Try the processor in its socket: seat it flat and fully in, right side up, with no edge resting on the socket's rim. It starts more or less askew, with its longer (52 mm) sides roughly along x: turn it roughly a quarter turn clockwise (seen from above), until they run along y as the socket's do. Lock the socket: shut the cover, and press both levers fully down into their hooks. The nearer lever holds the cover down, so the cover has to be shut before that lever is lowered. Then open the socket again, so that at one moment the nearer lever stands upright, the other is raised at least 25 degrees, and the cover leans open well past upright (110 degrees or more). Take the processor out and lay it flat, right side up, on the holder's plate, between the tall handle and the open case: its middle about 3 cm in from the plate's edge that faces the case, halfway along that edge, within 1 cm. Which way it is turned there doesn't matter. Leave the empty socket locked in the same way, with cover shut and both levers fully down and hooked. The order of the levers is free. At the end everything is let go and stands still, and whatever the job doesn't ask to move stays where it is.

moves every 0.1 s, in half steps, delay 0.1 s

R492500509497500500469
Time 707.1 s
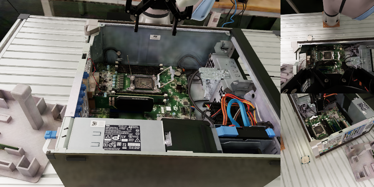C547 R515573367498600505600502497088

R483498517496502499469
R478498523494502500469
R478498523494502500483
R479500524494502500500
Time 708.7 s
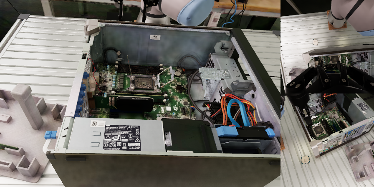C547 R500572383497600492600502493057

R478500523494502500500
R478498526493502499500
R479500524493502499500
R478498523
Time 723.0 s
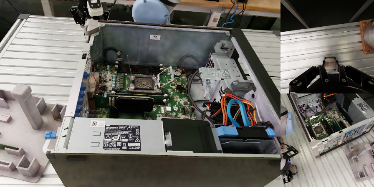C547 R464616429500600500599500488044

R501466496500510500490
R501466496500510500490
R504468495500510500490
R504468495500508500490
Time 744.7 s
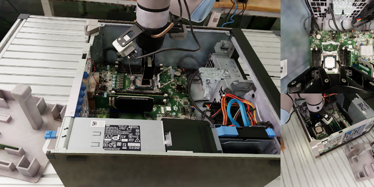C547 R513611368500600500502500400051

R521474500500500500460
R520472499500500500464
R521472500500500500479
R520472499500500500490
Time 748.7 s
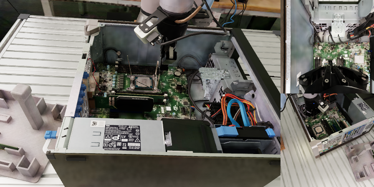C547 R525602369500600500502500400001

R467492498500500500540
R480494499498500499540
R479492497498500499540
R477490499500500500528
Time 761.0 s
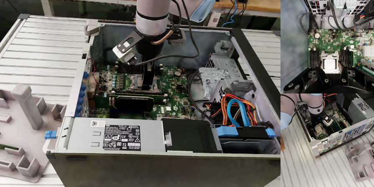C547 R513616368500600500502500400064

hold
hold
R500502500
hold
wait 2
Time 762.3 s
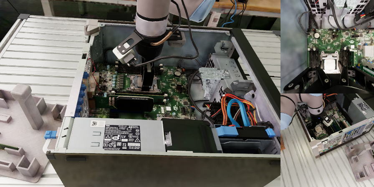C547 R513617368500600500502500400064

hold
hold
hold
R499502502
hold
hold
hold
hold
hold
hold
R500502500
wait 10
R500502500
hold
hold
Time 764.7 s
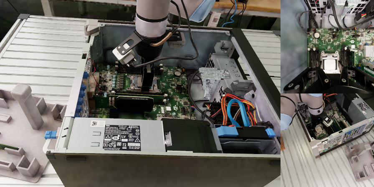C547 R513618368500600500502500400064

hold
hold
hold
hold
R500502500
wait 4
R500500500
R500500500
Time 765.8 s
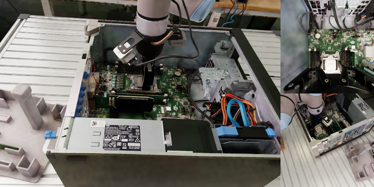C547 R513617368500600501502501400064

hold
R502494504
hold
hold
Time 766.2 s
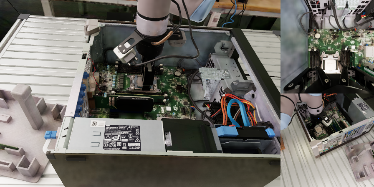C547 R514617369500600500502500400064

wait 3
R497488497500500500460
R494476495500500500460
R491468492497500500460
R485476487493500499465
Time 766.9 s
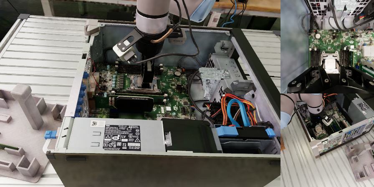C547 R513615368500600501502501400042

R479486482489500498480
R474490478487500500490
R476492479487500500500
R479494482489500501500
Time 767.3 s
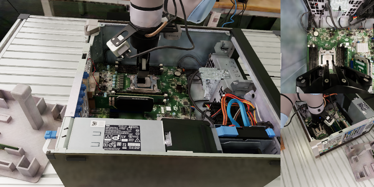C547 R509612365500600494502494400015

R480496483489500501500
R482496484490500499500
R483496486490500499500
R485496487493500499500
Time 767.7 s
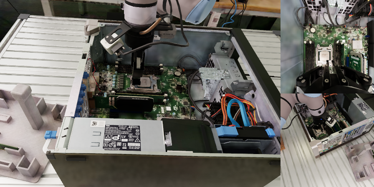C547 R506611363500599488502488401014

R488498490494500500500
R488498490494500500500
R488498490494500500500
R491498492494500500500
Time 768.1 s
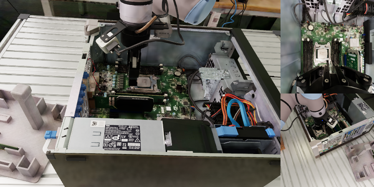C547 R503610361500599484502484401014

R492500493
R492498493496500499500
R494500495
R494500495
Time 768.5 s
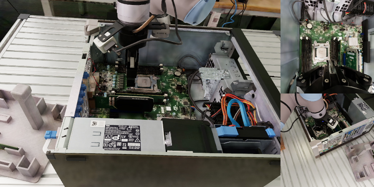C547 R502610360501598482502482402014

R497504495
R497506495
R497504495497500500500
R497504497
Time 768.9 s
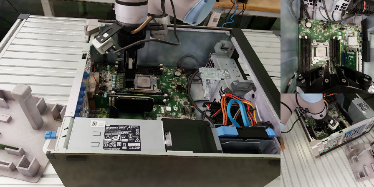C547 R501611359501598481502481402014

R497504497
R497504497
R498504496
R498504496
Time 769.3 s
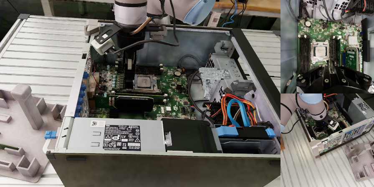C547 R501612359501598480502480402014

R498504496
R497504497
R497504497
R497504497
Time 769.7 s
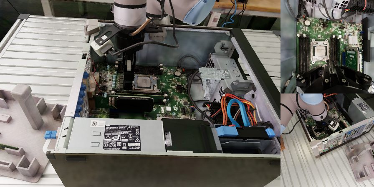C547 R500613358501598480502480402014

R498504496
hold
hold
hold
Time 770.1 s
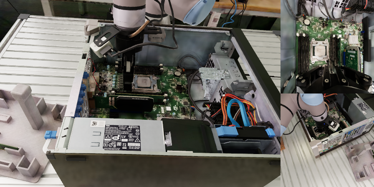C547 R500613358501598480502480402014

hold
R501502498
R500504500
R500506500
R502508501
R502508501
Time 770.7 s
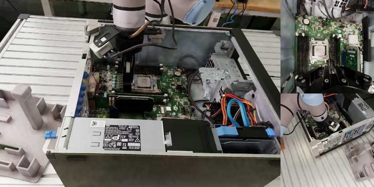C547 R500614358501598480502480402014

R502506501
R502506501
R500506500
R501506498
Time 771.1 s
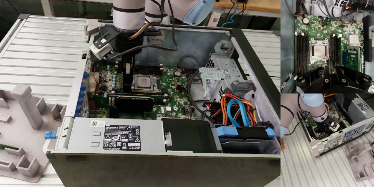C547 R500615358501598480502480402014

R501506498
R503506500
R501504498
R501502498
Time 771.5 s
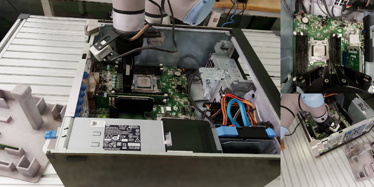C547 R500616357501598480502480402014

R501502496
hold
hold
hold
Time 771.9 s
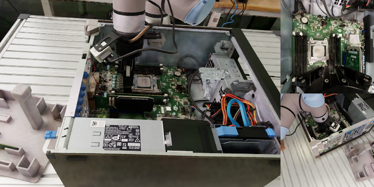C547 R500616357501598480502480402014

hold
hold
R500500497
hold
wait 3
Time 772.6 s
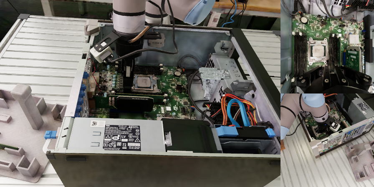C547 R500616357501598480502480402014

hold
R498498499
R498498499
R500500500
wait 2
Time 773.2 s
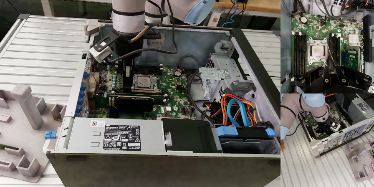C547 R500616356501598480502480402014

hold
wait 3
R499488502
R496476502
R493464502
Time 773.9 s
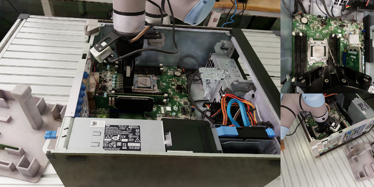C547 R500615357501598480502480402014

R494476500
R502482507
R508484515
R512480523
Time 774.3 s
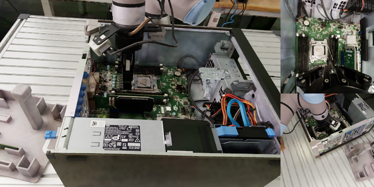C547 R500611358501598480502480402014

R513482525
R510488516
R514490515498502509500
R518492513497504516500
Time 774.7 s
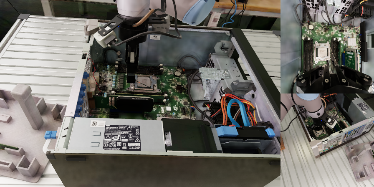C547 R502608361500598480502480402014

R521492513497504519500
R522496508496506526500
R525498505495508533500
R519500503496506526500
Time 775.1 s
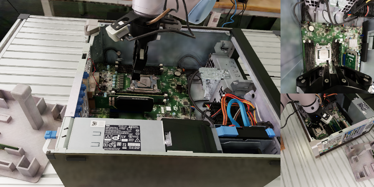C547 R506607363487597478502478402014

R517500502496506523500
R516500500496506523500
R520500501496506526500
R517498502498506524500
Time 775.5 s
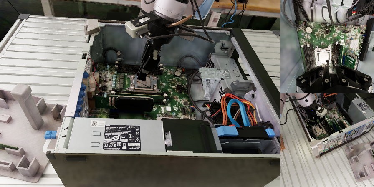C547 R510607364470592476502476403014

R517500502496506523500
R518500500496506523500
R511500502498504517500
R510500501498504514540
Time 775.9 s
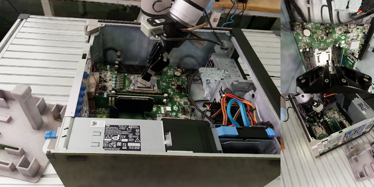C547 R513607364457587476502474403014

R508502499497504516540
R510504498497504516540
R508504499498502514540
R505504497499502507540
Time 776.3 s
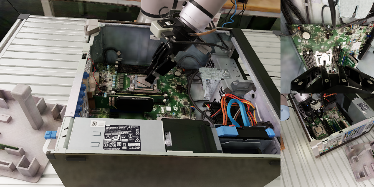C547 R515608364448582476502473404044

R503506497497500503538
R501506498499500502526
R501506498500500500514
R502506501
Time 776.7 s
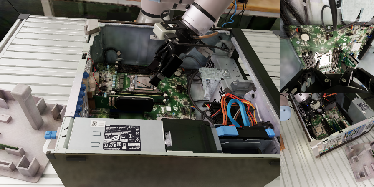C547 R515609364446581476502473404087

R501506498
hold
R500504500
R498502499
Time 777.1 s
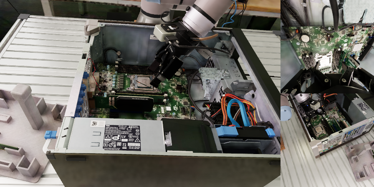C547 R516610364446581476502473404088

R498504499
R498504499
R500504500
R500506500
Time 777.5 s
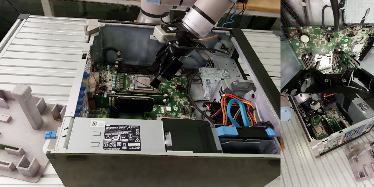C547 R516611364446581476502473404088

R500506500
R500506500
R500504500
R500504500
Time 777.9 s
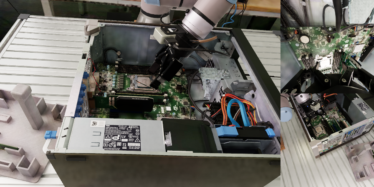C547 R516612364446581476502473404088

hold
hold
hold
hold
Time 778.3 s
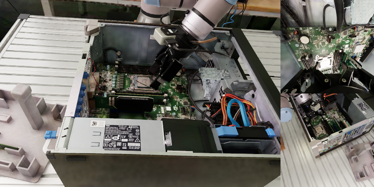C547 R516613364446581476502473404088

R500502500
R501504498
hold
R501502498
R501502498
hold
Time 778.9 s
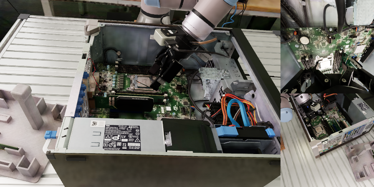C547 R516613364446581476502473404088

R501504498
R501504498
R501504498
hold
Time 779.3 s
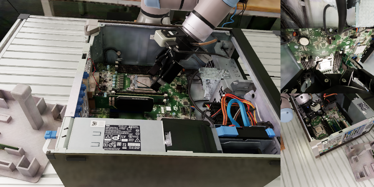C547 R516614364446581476502473404088

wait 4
R498502499
hold
hold
hold
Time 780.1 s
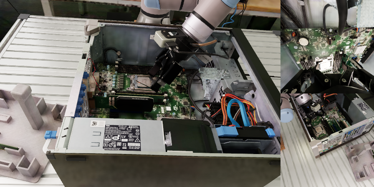C547 R516614364446581476502473404088

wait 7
R502502501
hold
hold
hold
hold
hold
R500502500
hold
hold
hold
hold
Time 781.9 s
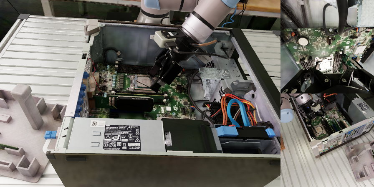C547 R516614364446581476502473404088

hold
hold
hold
hold
hold
hold
hold
hold
hold
hold
R500502503
R502502504
R502502504
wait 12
R502502504
R500502506
R500502506
hold
hold
hold
hold
R500500503
hold
hold
